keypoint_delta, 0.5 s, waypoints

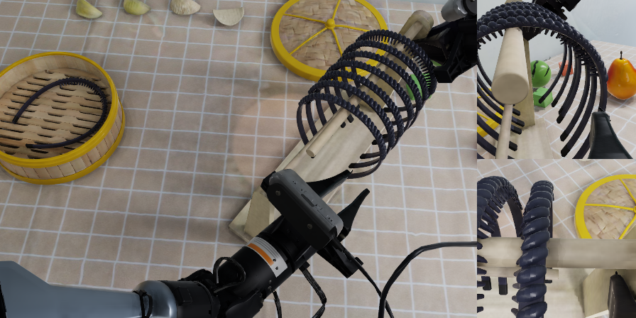R 250 559 512, -61 62 49, 61 -2 79, 11. L 134 575 296, 73 9 68, 66 14 -73, 24. Camera 753, 0 86 50, 100 0 0

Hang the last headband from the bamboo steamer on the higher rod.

R500500500503500504497500496 L442470510495554484493553494
